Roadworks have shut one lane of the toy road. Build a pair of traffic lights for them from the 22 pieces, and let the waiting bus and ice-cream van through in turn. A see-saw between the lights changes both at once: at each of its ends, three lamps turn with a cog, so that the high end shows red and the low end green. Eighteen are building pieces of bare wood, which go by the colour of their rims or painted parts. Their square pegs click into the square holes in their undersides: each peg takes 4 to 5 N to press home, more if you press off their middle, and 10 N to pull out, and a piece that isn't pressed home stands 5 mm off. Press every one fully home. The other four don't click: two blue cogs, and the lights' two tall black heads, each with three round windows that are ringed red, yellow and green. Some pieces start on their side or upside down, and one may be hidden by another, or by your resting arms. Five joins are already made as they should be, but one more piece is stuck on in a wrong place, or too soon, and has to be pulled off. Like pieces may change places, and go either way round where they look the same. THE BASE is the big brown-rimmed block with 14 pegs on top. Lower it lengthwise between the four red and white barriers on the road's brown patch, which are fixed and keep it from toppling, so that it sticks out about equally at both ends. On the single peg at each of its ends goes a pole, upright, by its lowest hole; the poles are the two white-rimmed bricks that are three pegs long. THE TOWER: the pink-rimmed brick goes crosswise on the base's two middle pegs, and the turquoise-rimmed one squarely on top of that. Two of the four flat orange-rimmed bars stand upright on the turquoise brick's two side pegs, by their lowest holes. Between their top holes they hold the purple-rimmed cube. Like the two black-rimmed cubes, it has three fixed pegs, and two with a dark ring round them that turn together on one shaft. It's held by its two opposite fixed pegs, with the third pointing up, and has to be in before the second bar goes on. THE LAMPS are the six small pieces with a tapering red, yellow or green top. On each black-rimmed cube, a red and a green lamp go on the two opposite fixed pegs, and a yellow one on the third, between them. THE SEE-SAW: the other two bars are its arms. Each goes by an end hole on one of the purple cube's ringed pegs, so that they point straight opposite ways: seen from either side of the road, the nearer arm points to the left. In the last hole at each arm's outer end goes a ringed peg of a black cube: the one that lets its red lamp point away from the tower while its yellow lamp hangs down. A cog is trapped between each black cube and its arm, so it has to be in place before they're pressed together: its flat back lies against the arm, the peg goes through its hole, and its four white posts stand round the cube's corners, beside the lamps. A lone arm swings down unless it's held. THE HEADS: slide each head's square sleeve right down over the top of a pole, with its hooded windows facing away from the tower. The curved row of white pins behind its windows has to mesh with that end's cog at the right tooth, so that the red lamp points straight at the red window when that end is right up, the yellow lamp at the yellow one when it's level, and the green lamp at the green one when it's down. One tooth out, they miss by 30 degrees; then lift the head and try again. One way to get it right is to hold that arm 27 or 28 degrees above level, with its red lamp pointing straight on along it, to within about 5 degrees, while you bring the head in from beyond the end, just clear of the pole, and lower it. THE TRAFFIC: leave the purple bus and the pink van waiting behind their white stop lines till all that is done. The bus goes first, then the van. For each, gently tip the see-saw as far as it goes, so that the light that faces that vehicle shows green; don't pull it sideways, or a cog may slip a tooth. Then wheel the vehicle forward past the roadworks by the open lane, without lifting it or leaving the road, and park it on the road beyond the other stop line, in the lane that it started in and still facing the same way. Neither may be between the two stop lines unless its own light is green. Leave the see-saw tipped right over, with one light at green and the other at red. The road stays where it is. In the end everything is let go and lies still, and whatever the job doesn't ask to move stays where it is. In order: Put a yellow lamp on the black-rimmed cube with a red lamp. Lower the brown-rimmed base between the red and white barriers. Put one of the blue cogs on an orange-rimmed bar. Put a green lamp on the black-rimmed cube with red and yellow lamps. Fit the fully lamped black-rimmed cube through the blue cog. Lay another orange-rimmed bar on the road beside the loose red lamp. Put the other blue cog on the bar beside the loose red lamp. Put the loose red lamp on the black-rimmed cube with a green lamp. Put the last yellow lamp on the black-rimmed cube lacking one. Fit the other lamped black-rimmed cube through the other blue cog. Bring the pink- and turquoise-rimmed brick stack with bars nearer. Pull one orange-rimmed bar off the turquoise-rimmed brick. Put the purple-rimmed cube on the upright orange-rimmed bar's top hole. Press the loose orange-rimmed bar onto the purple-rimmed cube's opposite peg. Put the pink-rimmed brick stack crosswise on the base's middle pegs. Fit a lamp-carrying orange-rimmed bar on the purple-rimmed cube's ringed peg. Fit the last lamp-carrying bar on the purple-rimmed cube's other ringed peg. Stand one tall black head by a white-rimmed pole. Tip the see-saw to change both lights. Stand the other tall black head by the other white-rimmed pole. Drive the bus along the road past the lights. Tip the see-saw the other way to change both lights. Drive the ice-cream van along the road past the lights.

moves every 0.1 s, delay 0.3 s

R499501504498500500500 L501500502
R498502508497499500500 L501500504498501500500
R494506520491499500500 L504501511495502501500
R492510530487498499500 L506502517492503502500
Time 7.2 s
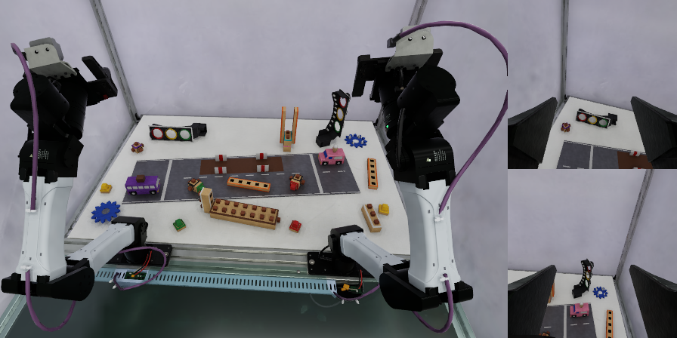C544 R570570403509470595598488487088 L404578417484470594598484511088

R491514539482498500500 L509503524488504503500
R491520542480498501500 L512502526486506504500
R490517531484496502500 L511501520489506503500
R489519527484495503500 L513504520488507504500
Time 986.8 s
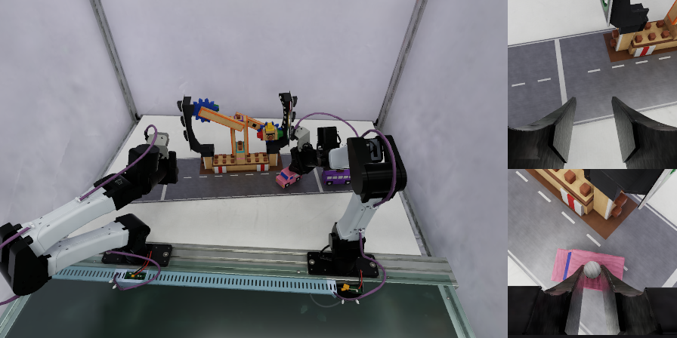C544 R534689450440551561571499571019 L432669431513535593599500487043

R499506493497518500490
R500506493497518500490
R501506494498518500490
R502507494498518500490
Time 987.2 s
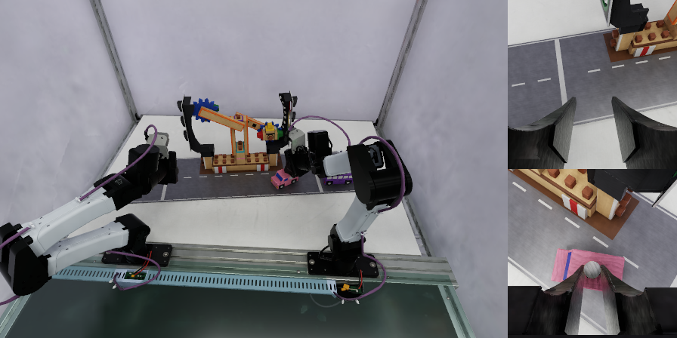C544 R530689448448551568579499561019 L432669431513535593599500487043

R503507494498518500490
R504507494498518500490
R504507494497518500490
R504507494497518500490
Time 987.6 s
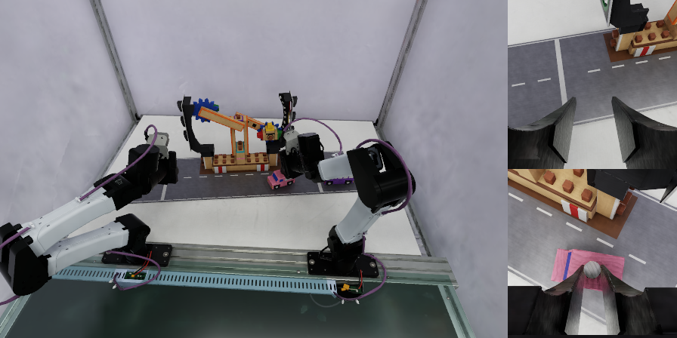C544 R526689447458551575587499549019 L432669431513535593599500487043

R503507494497518500490
R499507495497516500490
R495507496497515500490
R488506497497512500490
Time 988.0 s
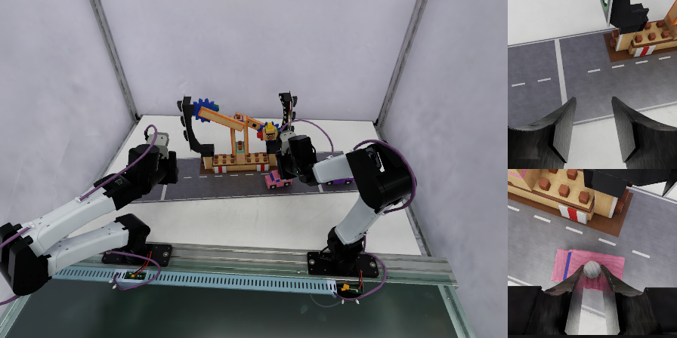C544 R524689446467551579592499539019 L432669431513535593599500487043

R482506497497510500490
R478507497497508500490
R477507498497507500490
R477507498497506499490
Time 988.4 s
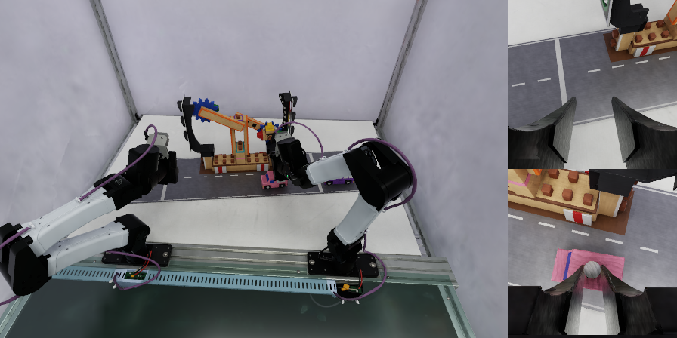C544 R519689445476550583596500528019 L432669431513535593599500486043

R478507498496506499490
R478507498496505498490
R478507498496505498490
R478507498497505498490
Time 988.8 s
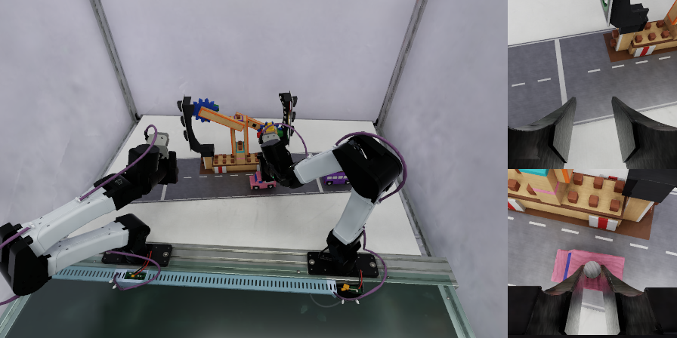C544 R509689445476550583596502527019 L432669431513535593599500486043

R481507497497505497490
R487507498497505497490
R492507498497505497490
R496507499497504497490
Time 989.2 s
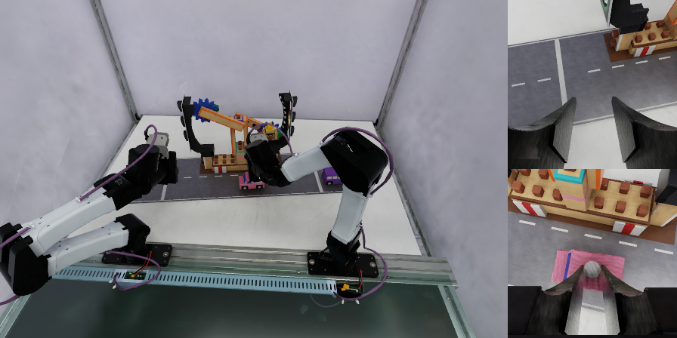C544 R498689444476550583596502526019 L432669431513535593599500486043

R497507499497504497490
R497507499497503497490
R497507499497503497490
R498507499497503497490
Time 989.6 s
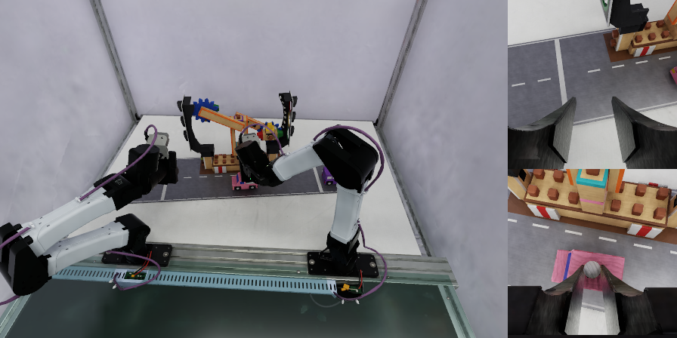C544 R493689444477550583597503525019 L432669431513535593599500486043

R498507498497503497490
R499507499497503496490
R502507499498503496490
R504507499498503496490
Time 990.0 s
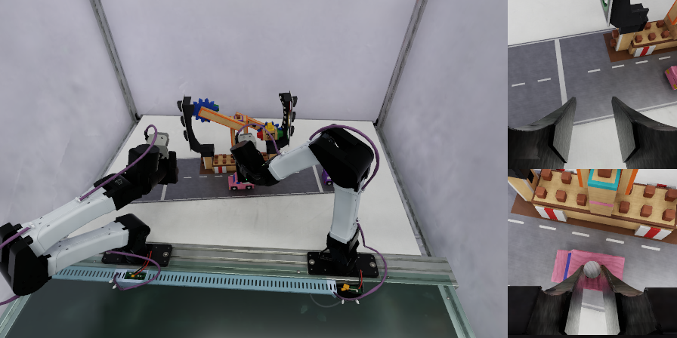C544 R490689444477550583597503525019 L432669431513535593599500486043

R507507499498503497490
R507507499497503497490
R507507499497503497490
R507507499497503497490
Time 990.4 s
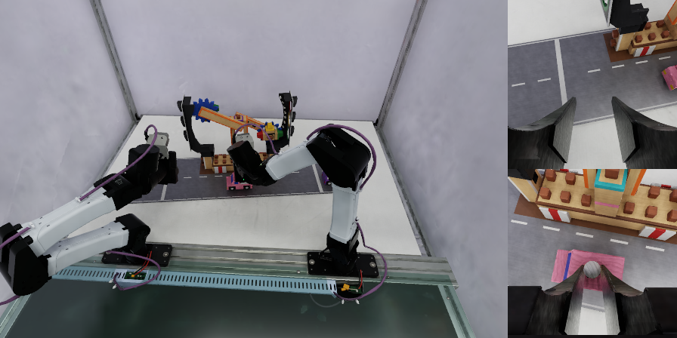C544 R488689444477550583597503525019 L432669431513535593599500486043

R507507499497503496490
R507507499497502496490
R507507499497502496490
R507507499498502496490
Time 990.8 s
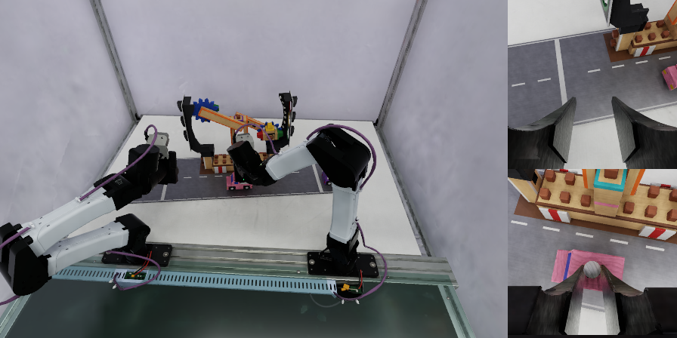C544 R488689444478550583597503524019 L432669431513535593599500486043

R507507499498502496490
R507507499498502496490
R507507499498502496490
R507507499498502496490
R507507499498502496490
R506507499498502497490
R504507498498501497490
R503506498498501498490
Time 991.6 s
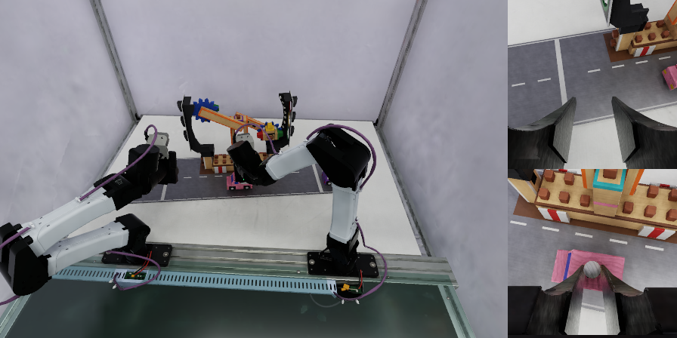C544 R489689444478551584597503523019 L432669431513535593599500486043

R503506498
R502506498
R502506498
R502506498
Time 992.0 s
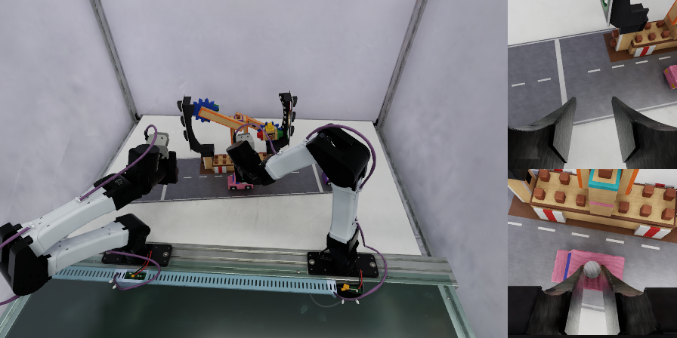C544 R489689444481551584598501522019 L432669431513535593599500486043

R502506498
R502506498
R502506498
R502506498
R502506498
R501503499
R499501500500500500490
R499501500500500500524
R500501499500500500524
R500501499500500500523
R499497500
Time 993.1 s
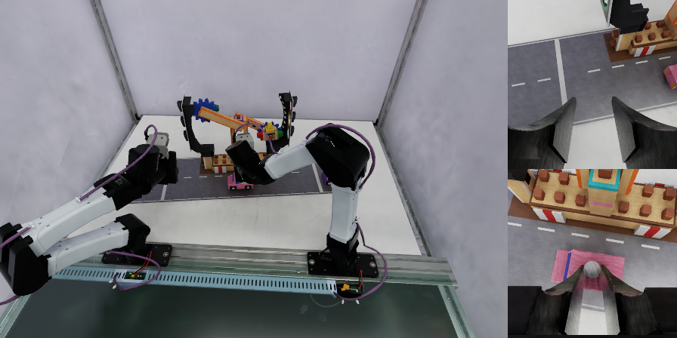C544 R489689444481551584598501521019 L432669431513535593599500486043

R499497500
R499497500
R499497501
R500493499
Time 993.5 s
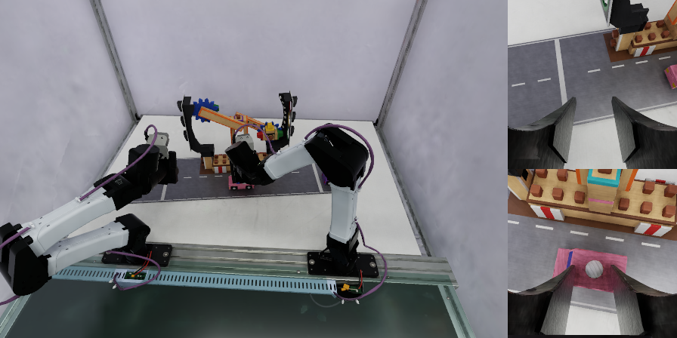C544 R489690444482552583598500521042 L432669431513535593599500486043

R500488497
R501478493 L506497502499500499500
R502467489 L511494504
R504459490501500502507 L525489508498500498500
R504451495503500504507 L536481513498498496500
R503454501504501505505 L531477513501497494500
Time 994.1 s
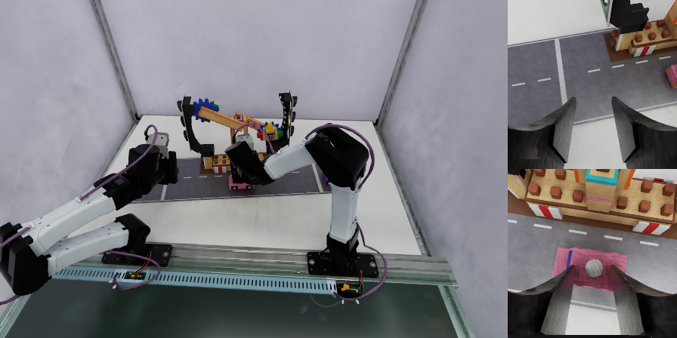C544 R490690443483554583598499521042 L432670431513536593599501486043

R508458505504501505500 L532477515502494494500
R513462509503502504500 L532480514503493494500
R516463510504502504500 L535478513504494494500
R522459513504502505500 L540482513504494494500
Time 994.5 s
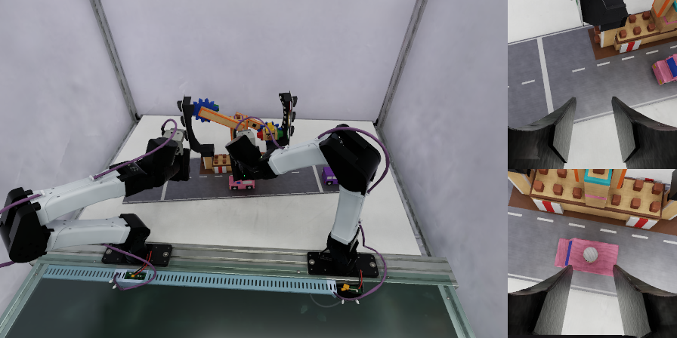C544 R492683440483555582598498522048 L441670433515542589598503482043

R527456513504502506500 L539487510504493495500
R529457512504501505500 L539485509505493494500
R533459509503500504500 L541486508505494494500
R535462506503499504500 L539489506506494495500
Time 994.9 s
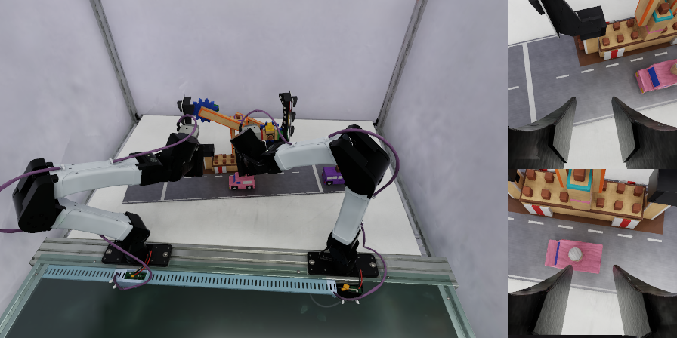C544 R497679440486556581598497519048 L452669436514544589599503483043

R538465504503499503500 L540491505506494495500
R540468500503499503500 L541495502506494495500
R542474496502499501500 L541496500506494495500
R543480493 L540497499506494495500
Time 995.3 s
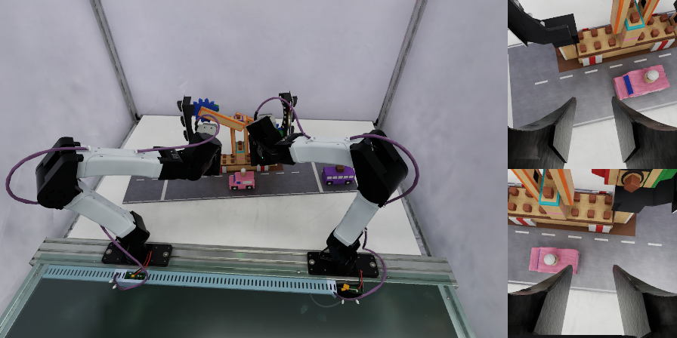C544 R510670443489556582599500513048 L466669437513543589599503484043

R530488493501497499500 L527494500506495495500
R530491491501497499500 L521495501506495495500
R531492488501497500500 L518496501506495496500
R539492486501498500500 L523499501506495496500
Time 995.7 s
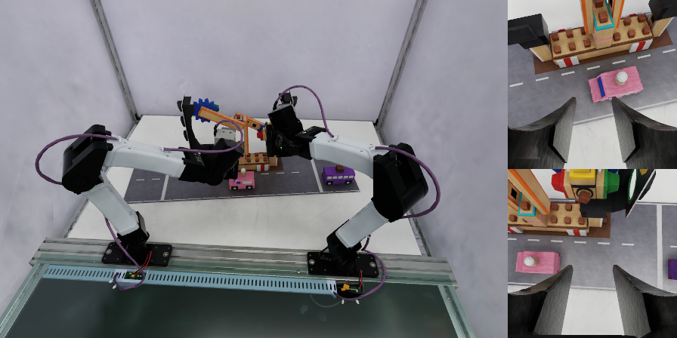C544 R523661443492555583600502509048 L480672436513541590599503484043

R544490483503499500500 L520502502505496497500
R540491481503499500500 L513501505505496497500
R537496479503498499500 L507499507505496496500
R524498485502497499500 L505496506504496496500
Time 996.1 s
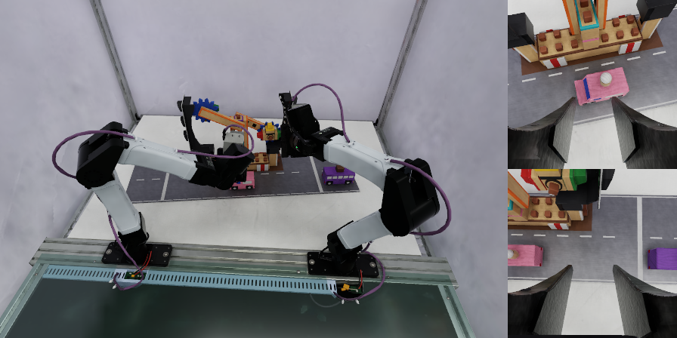C544 R534660440494556583600501506048 L486674435512539591599503485043

R520502486502496499500 L502497506504496497500
R516504488502496499500 L500498505503497499500
R517506488503497499500 L499498504503497499500
R515503489504497500500 L498499504502497500500
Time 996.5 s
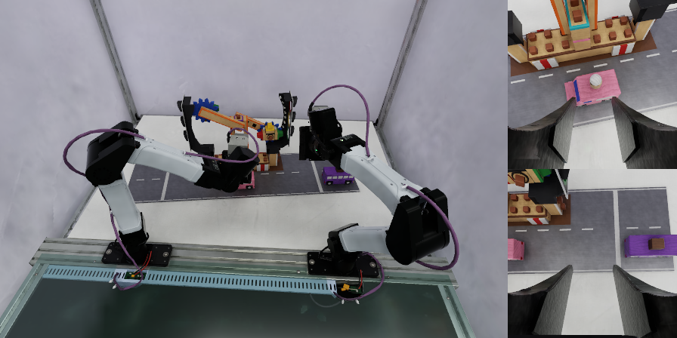C544 R546658434497555584600501502048 L489676436513538592599501486043

R511500492504496500500 L497500504502497501500
R508499495504496500500 L496501504502497502500
R505500497504496499500 L496500503502497502500
R503502498504496499500 L495500503502497501500
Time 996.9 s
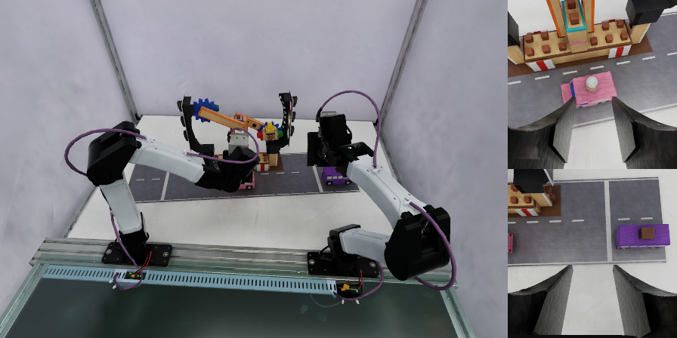C544 R552661430498556583600501501048 L490676436514537592599499486043

R503502498504497499500 L495499503502497501500
R505501499504497500500 L495499503502497501500
R505500499505497500500 L494500503502497502500
R503499500505497500500 L494500503502497502500
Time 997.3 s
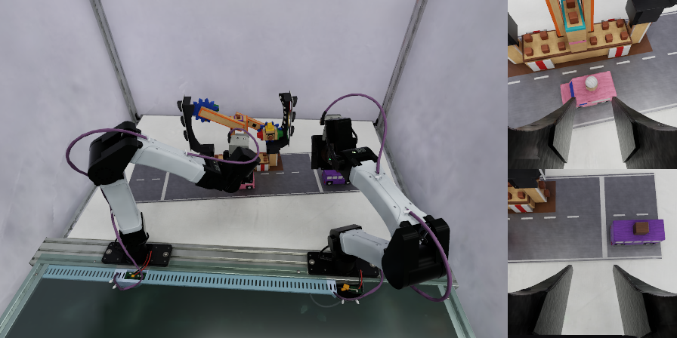C544 R555662427499555583600501501048 L490676436514537592599499486043

R500497501505496500500 L494500503502497502500
R498495503505496500500 L494500503502497502500
R498495504505497500500 L494501503502497502500
R498496504505497499500 L493501503501497503500
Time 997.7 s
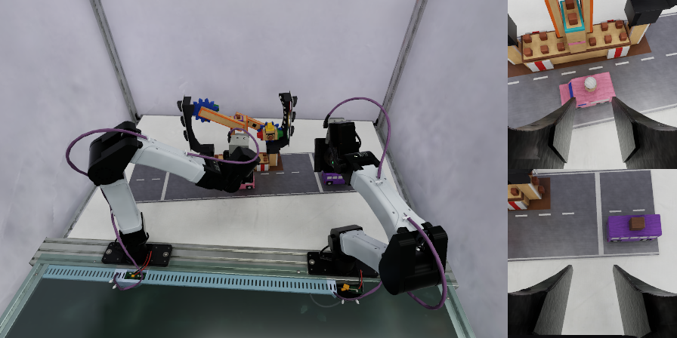C544 R557663426500555583600501500048 L490676437514536592599498486043

R498495504505497499500 L493501502501497503500
R498496504504497500500 L493501502501497503500
R498495504505497500500 L493501502501497503500
R498495504505497500500 L493501502501497503500
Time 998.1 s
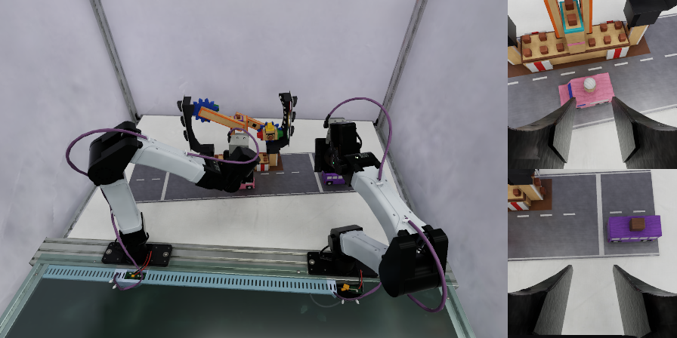C544 R557663426499555584600501501048 L491676437514536592599497486043

R498495504505497500500 L493501502501497503500
R497495504505497500500 L493501502501497503500
R497495504505497500500 L493501502501497503500
R497495504505497500500 L493501502501497503500
R498495504505497500500 L493501502501497503500
R498495504505497500500 L494501502501497503500
R498494504505497500500 L496501502
R498493505505497500500 L498500502
R498493505505497500500 L500498501
R498493505505498500500 L500498501
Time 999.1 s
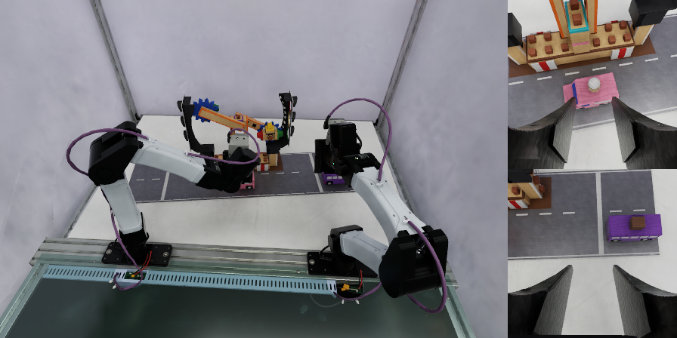C544 R557664425499555584600501501048 L489676437511536593599500488043

R498493505505498500500 L501498501
R499493505505498500500 L501497501
R498493505505498500500 L501498501
R498493505505498500500 L501497501
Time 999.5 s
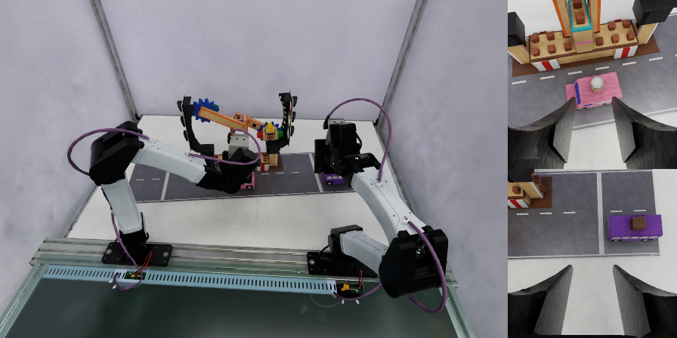C544 R557664425499555584600500502048 L488677437510536593599502488043

R498493505505498500500 L501497501
R498493505505498500500 L501497501
R498493505505498500500 L502500503
R498493505505498500500 L502502505
R498494504504498501500 L504507509
R498494504504498501500 L506511513501501498500
R498494504504498501500 L508514515501502497500
R499494504504498500500 L508515514500503497500
R499494504504499500500 L507513509500504497500
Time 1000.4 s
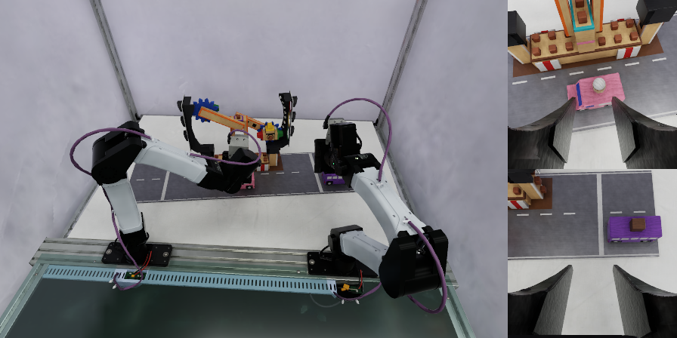C544 R557663425498554584600500502048 L488678438509536593599502490043

R499494504504499500500 L507514506499504498500
R499494504504499500500 L506514504499504499500
R499494504504499501500 L506514504499504499500
R499494504504499501500 L505514503499504499500
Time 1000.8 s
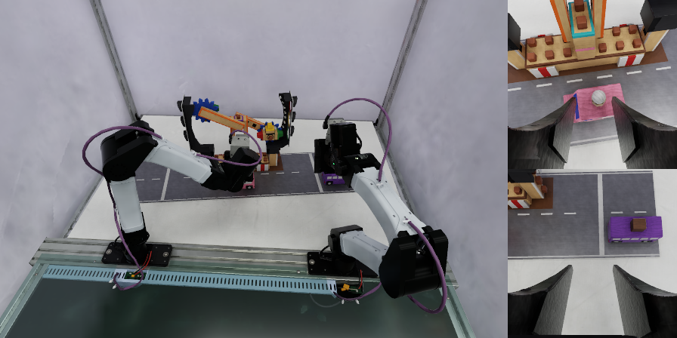C544 R557663425498554584600500502048 L489681443508534594600501492043

R499494504504499501500 L504513503499504499500
R499494504504499500500 L503513503499504499500
R499494504504499500500 L503512501499504499500
R499495504504499500500 L503511501498504499500
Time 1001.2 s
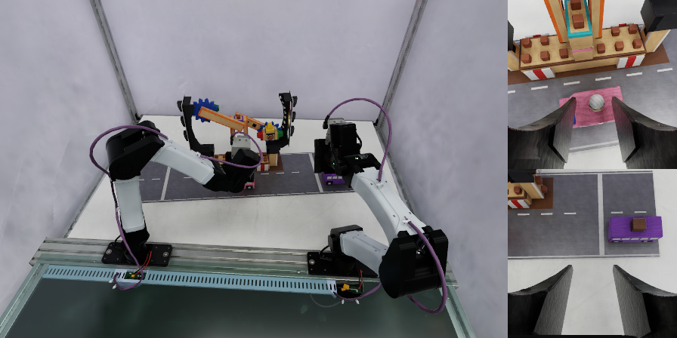C544 R557663425498554584600500502048 L490684445508534594600501491043

R499496504503499500500 L503510500498504499500
R499496503503499500500 L503509499498504500500
R499496503 L503508498499504500500
R499496503 L503507497499504500500
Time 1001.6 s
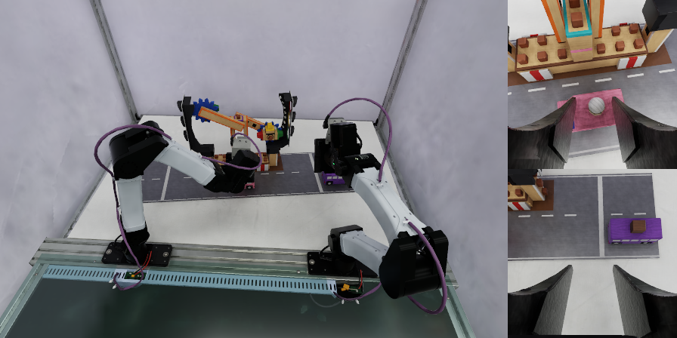C544 R557663426498553584600500502048 L490686446508534594600500491043

R499496503 L503506497499503500500
R499496503 L502507497499503500500
R499496503 L502507497498503500500
R499496503 L502506497498503500500
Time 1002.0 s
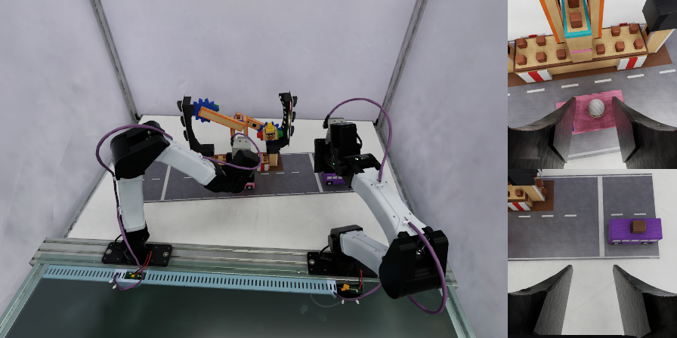C544 R556663426498553585600500502048 L490686447509534594600500491043

R499497502 L502505497499503500500
R500498502 L502506497499503500500
L502505497499503500500
L502506497499503500500
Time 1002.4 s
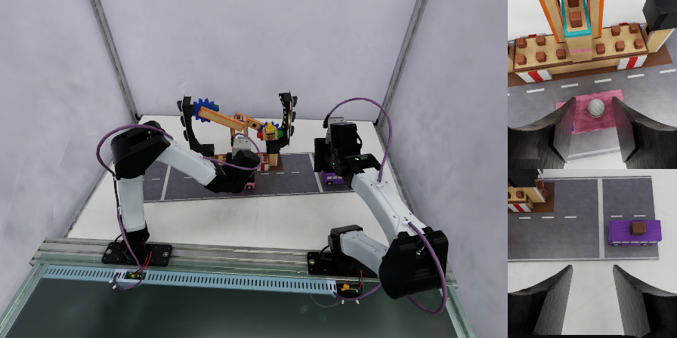C544 R556663426498552585600500503048 L490686447509534594600500491043

L502506497499503500500
L502505497499503500500
L502505497499503500500
L502505497499503500500
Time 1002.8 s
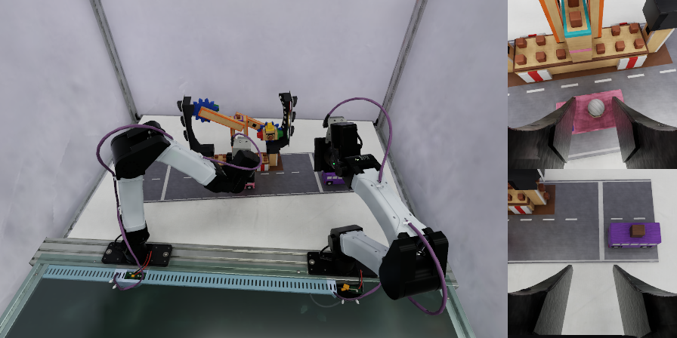C544 R556662427497551586600500503048 L490686447509534594600500491043

L502505497499503500500
L502505497499503500500
L502505497498503500500
L501505497498503500500
L502503498
L501502499
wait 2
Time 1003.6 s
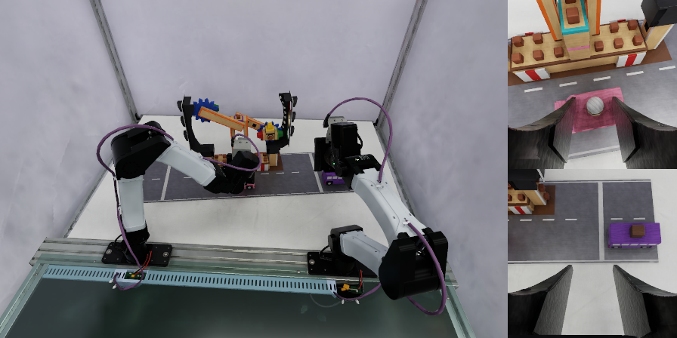C544 R556662427497551586600500503048 L491687447510535593599500489043

hold
L500500499500500499460
L500500500500500499460
L500500500500500499471
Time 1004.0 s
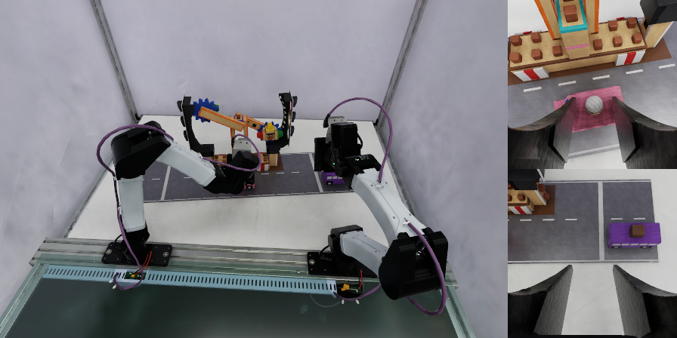C544 R556662427497551586600500503048 L491688446511535593599500488043

L500500500500500500483
L500500500500500499482
L500500500500500499482
hold
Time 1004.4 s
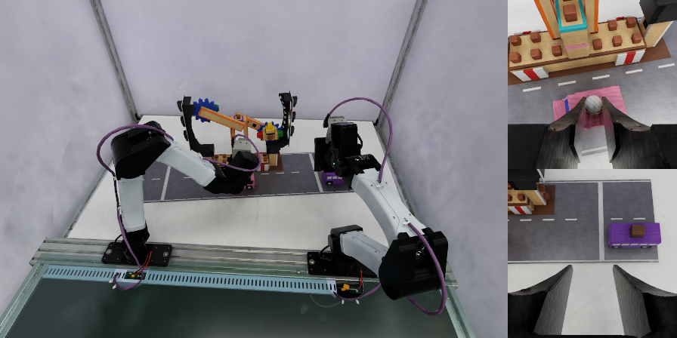C544 R556662427497551586600500503048 L491688446511535593599500488019

hold
hold
hold
hold
hold
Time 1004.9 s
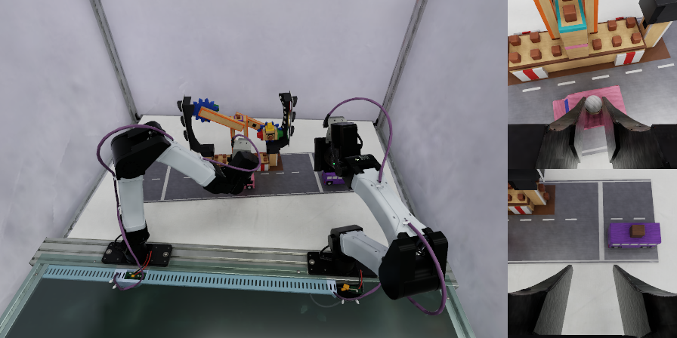C544 R556662427497551586600500503048 L491688446512535593599500488019

L497501499
L495502499
L486504498
L478505496
L468505495499501502490
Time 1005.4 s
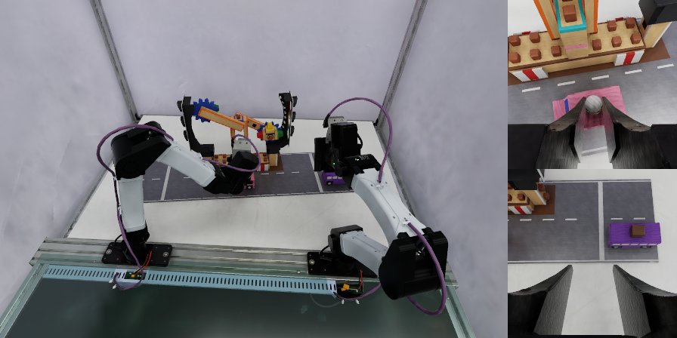C544 R556662427497551586600500503048 L491688446512535593599499488019

L465506493498501503490
L465505492498502503490
L467505492498503503490
L468505491497504503490
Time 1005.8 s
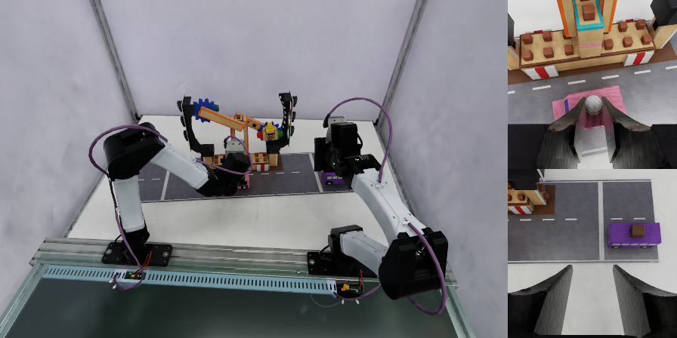C544 R556662427497551586600500503048 L486687446512533594599498489019

L469505491497504502490
L471505492497505502490
L473505492498506502490
L479505494498509502490
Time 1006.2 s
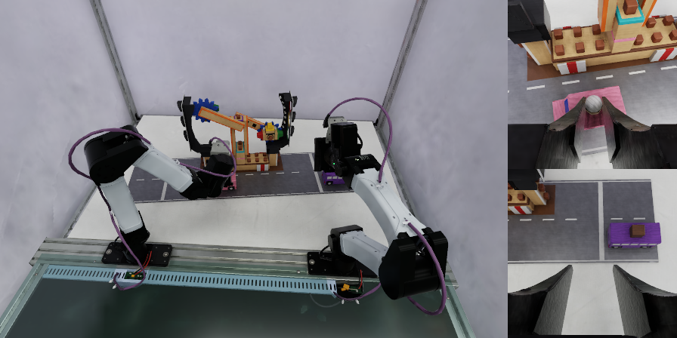C544 R556662427497551586600500503048 L473688445510533594599499490019

L484504494498512502490
L490505495498515502490
L493505496498516503490
L496504496498516503490
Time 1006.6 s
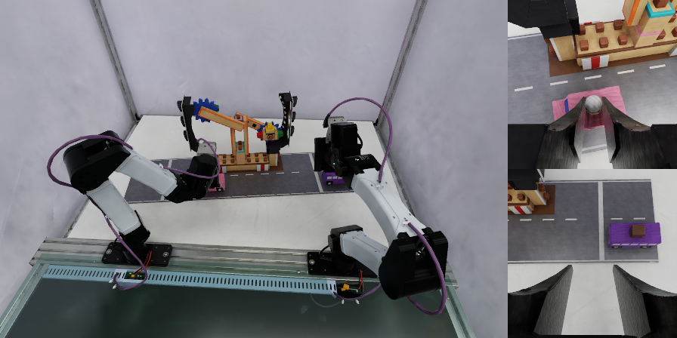C544 R556662427497551586600500503048 L463688444513533594599499487019

L497504496498516502490
L498504496498516502490
L498505496498516502490
L498504496498516502490
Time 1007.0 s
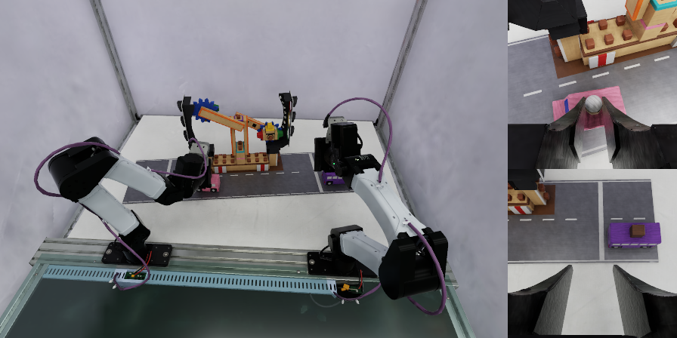C544 R556662427497551586600500503048 L459688444521533592597499478019

L498504495498516502490
L498505495498515502490
L498505495498515502490
L499505496498515501490
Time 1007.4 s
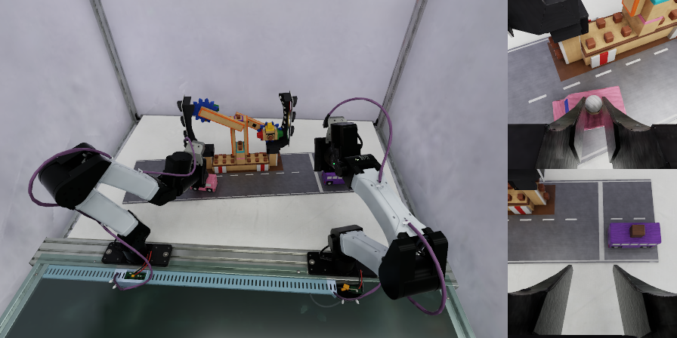C544 R556662427497551586600500503048 L456688445532533589594499466019

L497505496498514501490
L497505496498514502490
L497505495498514502490
L497505495498514502490
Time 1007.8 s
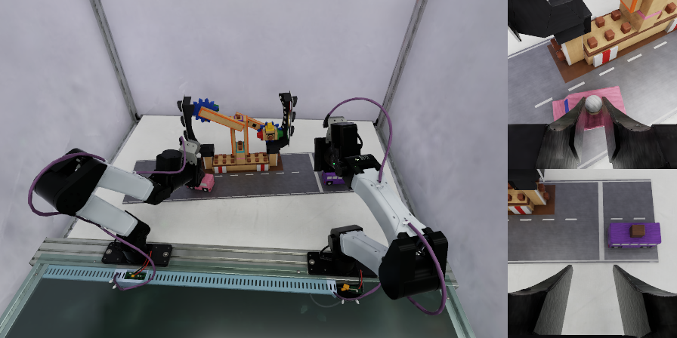C544 R556662427497551586600500503048 L453688445540533585590499457019

L497505495498514502490
L496505496498514501490
L496505497498514501490
L495504498498514501490
